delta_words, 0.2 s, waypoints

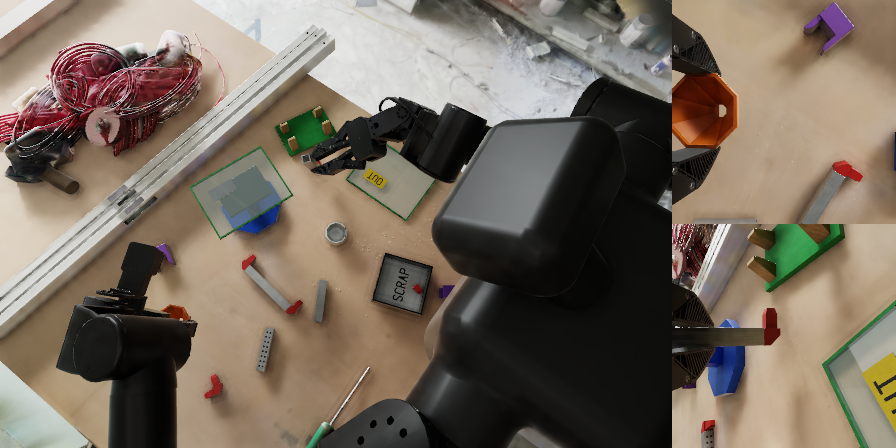R -41 860 381, -76 65 -11, 26 14 -96, 18. L -315 853 42, 5 100 7, 98 -4 -21, 64. Camera 964, 0 96 27, 100 0 0

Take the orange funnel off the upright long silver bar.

R down 1 near 1 close 18 L left 14 down 8 near 16 ccw 1 close 40
